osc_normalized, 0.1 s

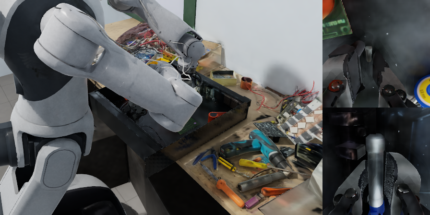R 189 29 25, -47 29 -83, 88 21 -42, 18. L 446 67 16, -17 0 -99, 0 100 0, 8. Camera -94 -885 764, 35 74 -58, 90 -44 -1

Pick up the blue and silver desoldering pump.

[0.020, -0.002, 0.054, 0.004, -0.016, 0.000, 1.00, -0.013, 0.002, 0.052, 0.000, 0.002, 0.019, 1.00]
